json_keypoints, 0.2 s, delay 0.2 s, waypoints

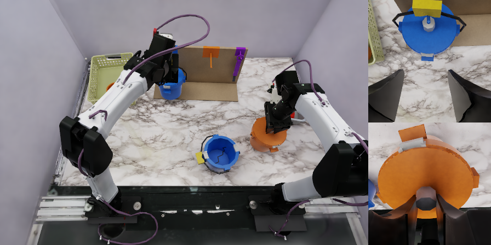R 261 -300 133, 19 -2 -98, -2 -100 2, 26. L 438 114 249, 76 -5 -65, -7 -100 -1, 65. Camera -109 44 852, 49 -1 -87, -1 -100 0
{"right": {"points": [238.4, -297.7, 250.8, 262.0, -277.3, 132.7, 261.0, -323.2, 133.5]}, "left": {"points": [346.2, 120.4, 326.2, 434.4, 71.6, 248.2, 440.7, 156.9, 248.9]}}

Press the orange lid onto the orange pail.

{"right": {"points": [234.2, -297.6, 241.9, 257.2, -290.4, 123.9, 256.6, -310.3, 124.3]}, "left": {"points": [346.2, 120.7, 327.0, 434.0, 71.8, 248.6, 440.3, 157.2, 249.2]}}
